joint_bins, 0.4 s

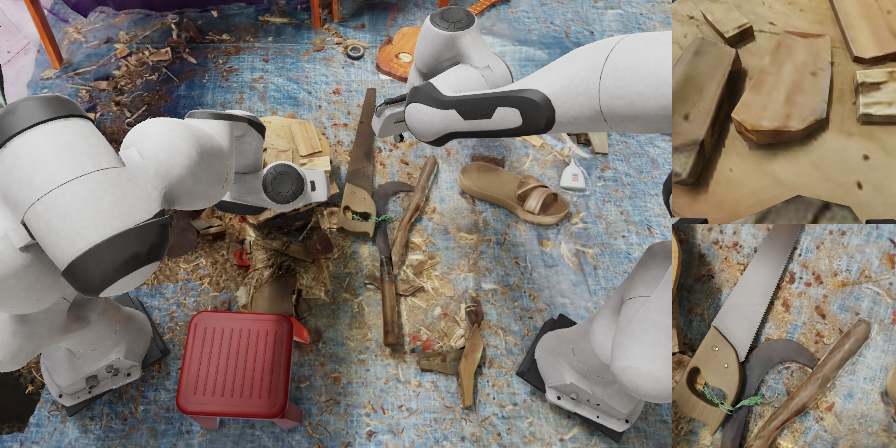R joints 8 2 -24 -131 4 134 60, 395 -131 285, -1 3 -100, 38 -92 -3, 69. L joints -57 24 59 -150 36 172 -55, 323 147 140, 45 12 -89, 19 -98 -4, 60. Camera -234 14 1115, 45 1 -90, 5 -100 1

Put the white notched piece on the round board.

123 104 126 112 115 123 131 228 135 133 121 137 118 122 130 177
